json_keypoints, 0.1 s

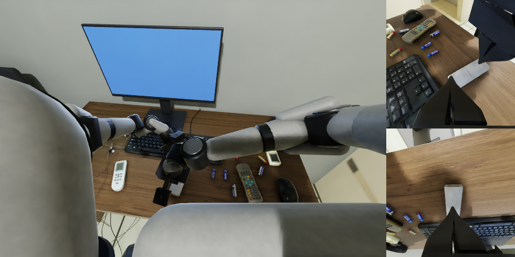R 325 124 59, 8 -2 -100, 30 95 0, 0. L 409 105 62, -57 -54 -62, -69 73 -1, 0. Base. Camera 63 61 596, 70 1 -72, 0 -100 -1
{"right": {"points": [315.2, 126.8, 178.7, 322.3, 114.4, 59.2, 328.2, 133.5, 59.2]}, "left": {"points": [477.6, 169.8, 136.3, 402.5, 111.9, 62.1, 416.3, 97.3, 62.3]}, "base": [0.0, 0.0, 0.000]}

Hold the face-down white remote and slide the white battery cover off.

{"right": {"points": [315.5, 126.9, 171.9, 322.7, 114.3, 52.4, 328.7, 133.4, 52.4]}, "left": {"points": [472.6, 172.7, 116.1, 397.4, 114.9, 42.0, 411.1, 100.4, 42.0]}, "base": [-0.2, 0.0, 0.000]}
